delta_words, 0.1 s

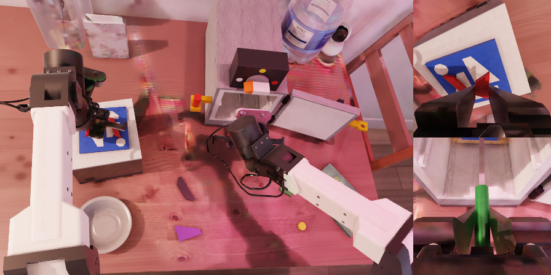R 205 758 357, 3 71 71, 100 -3 -1, 18. L -150 684 305, 5 97 24, -98 0 19, 16. Camera 847, 14 91 39, 99 -15 0

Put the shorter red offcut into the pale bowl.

R left 1 down 1 near 6 tipaway 0 close 18 L right 2 down 1 near 11 cw 2 close 16
